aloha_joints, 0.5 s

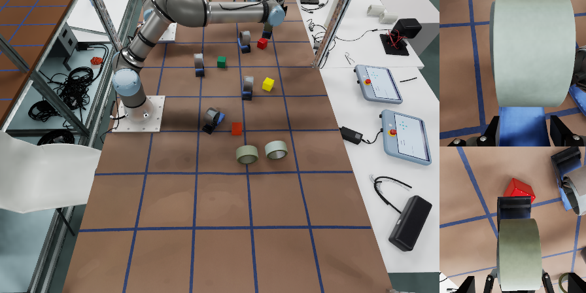R joints 109 -44 53 -116 -60 -233, 727 159 225, 5 56 -82, -98 20 7, 88. L joints -78 -135 -62 -90 61 115, 738 258 122, -17 -52 -84, -98 18 8, 54. Camera 430 -1154 989, -1 50 -86, 100 0 -1
[-1.368, -2.350, -1.084, -1.575, 1.070, 2.013, 0.61, 1.902, -0.767, 0.922, -2.020, -1.039, -4.075, 1.00]

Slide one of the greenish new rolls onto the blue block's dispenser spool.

[-1.368, -2.350, -1.084, -1.575, 1.070, 2.013, 0.15, 1.893, -0.791, 0.924, -1.994, -1.036, -4.086, 1.00]
